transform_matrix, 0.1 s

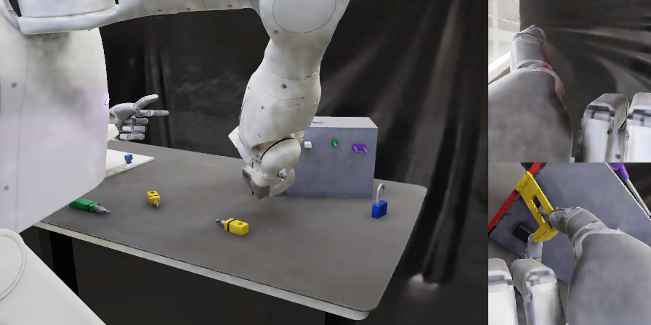R 463 -271 101, 78 62 1, -1 0 100, 21, tips -42 -85 195, -39 -111 194, -23 -77 97, -3 -80 91, 15 -86 82. L 527 81 175, 46 -87 16, 78 31 -55, 97, tips -57 47 199, -60 162 196, -20 77 100, 0 78 93, 19 82 85. Camera -416 -695 397, 84 46 -29, 48 -87 0
right matrix: -0.622 -0.011 0.783 0.463 0.783 -0.001 0.622 -0.271 -0.006 1.000 0.009 0.101; gripper: 0.021; thumb: -0.042 -0.085 0.195; index: -0.039 -0.111 0.194; middle: -0.023 -0.077 0.097; ring: -0.003 -0.080 0.091; little: 0.015 -0.086 0.082
left matrix: -0.428 0.780 0.457 0.527 -0.376 0.306 -0.874 0.081 -0.822 -0.546 0.162 0.175; gripper: 0.097; thumb: -0.057 0.047 0.199; index: -0.060 0.162 0.196; middle: -0.020 0.077 0.100; ring: 0.000 0.078 0.093; little: 0.019 0.082 0.085

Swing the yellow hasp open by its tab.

right matrix: -0.613 0.002 0.790 0.461 0.790 -0.004 0.613 -0.270 0.004 1.000 0.001 0.101; gripper: 0.032; thumb: -0.044 -0.080 0.197; index: -0.040 -0.115 0.195
